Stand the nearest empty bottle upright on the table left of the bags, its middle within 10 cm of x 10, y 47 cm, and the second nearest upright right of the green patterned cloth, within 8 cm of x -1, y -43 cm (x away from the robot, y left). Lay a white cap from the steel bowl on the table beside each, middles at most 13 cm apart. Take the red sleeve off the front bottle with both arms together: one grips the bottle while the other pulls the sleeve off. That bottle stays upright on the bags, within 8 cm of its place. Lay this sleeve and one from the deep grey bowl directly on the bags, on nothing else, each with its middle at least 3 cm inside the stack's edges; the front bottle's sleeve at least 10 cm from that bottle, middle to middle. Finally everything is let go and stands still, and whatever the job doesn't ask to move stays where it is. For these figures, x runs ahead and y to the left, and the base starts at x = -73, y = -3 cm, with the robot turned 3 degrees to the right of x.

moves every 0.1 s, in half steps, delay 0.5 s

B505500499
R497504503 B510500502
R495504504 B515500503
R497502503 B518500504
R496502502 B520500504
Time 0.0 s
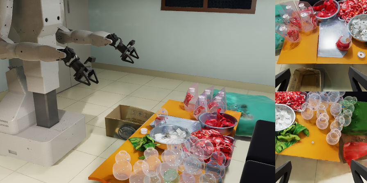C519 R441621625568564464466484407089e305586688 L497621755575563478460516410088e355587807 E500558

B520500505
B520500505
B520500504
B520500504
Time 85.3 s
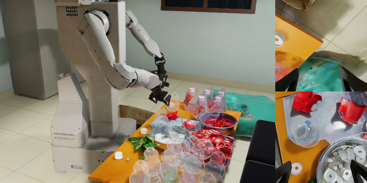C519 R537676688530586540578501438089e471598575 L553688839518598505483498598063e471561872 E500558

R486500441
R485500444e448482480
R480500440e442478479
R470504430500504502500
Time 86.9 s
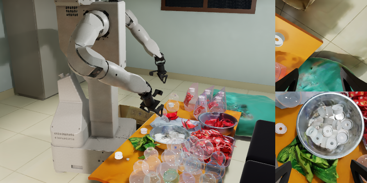C519 R524674643534586537574500433089e435574558 L553688839518598505483498599063e471561872 E500558

R482504442
R484504442
R480504438500502500500
R476504429500504500500
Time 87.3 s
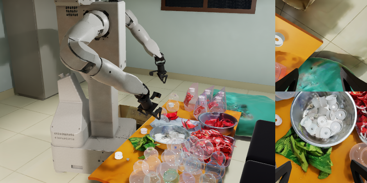C519 R521673632535586537573500431089e428568557 L553688839518598505483498599063e471561872 E500558

R482506440
R482506440498504500500
R482504436500504500500
R478504429
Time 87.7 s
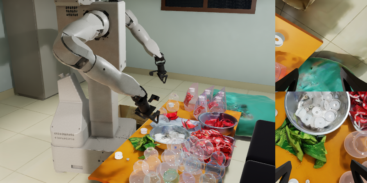C519 R518673621535586537572501430089e422562556 L553688839518598505483498599063e471561872 E500558

R482504442
R484504440498504500500
R482504438500504500500
R478506429
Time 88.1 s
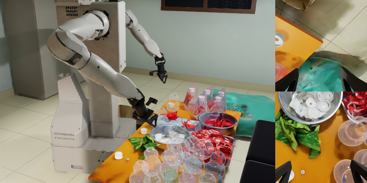C519 R515673609536586536570500428089e416558556 L553688839518598505483498599063e471561872 E500558

R483506446498504500500e494480501
R482504442e496478501
R478508439500504502500
R472510426500506502500
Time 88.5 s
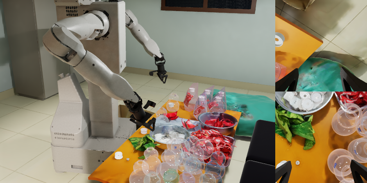C519 R512673597537586535568500427089e413554557 L553688839518598505483498599063e471561872 E500558

R476512437498506502500
R493516457
R501526469
R504532477502502500500
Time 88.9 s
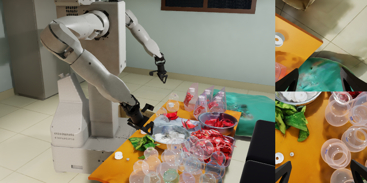C519 R509673587538586534568500426089e411550557 L553688839518598505483498599063e471561872 E500558

R499530482
R498522488
R502518498
R505516503
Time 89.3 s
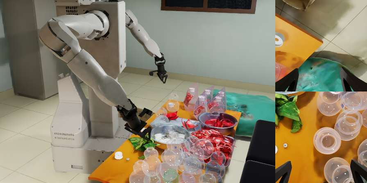C519 R507675574538587531565499424089e410550557 L553688839518598505483498599063e471561872 E500558

R506518509
R505518507
R505518507
R505518505
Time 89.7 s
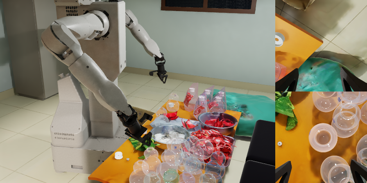C519 R507679571538587531564499424089e412552557 L553688839518598505483498599063e471561872 E500558

R503514504
R500508502
R498504500
R498504500
